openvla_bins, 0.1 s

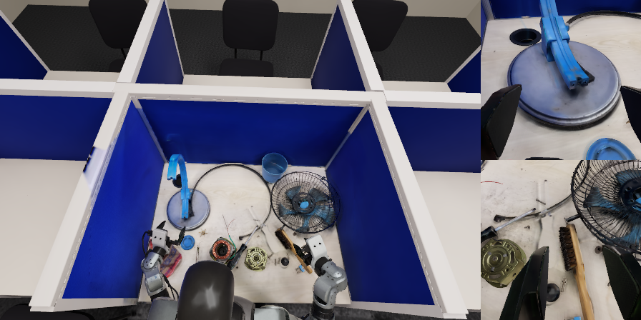R 217 299 854, -38 -30 87, 91 -31 29, 41. L -266 265 957, 28 -63 72, 96 23 -18, 82. Camera 1059, 1 -49 -87

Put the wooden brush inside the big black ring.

130 136 135 123 125 125 118 128 128 128 128 128 128 255
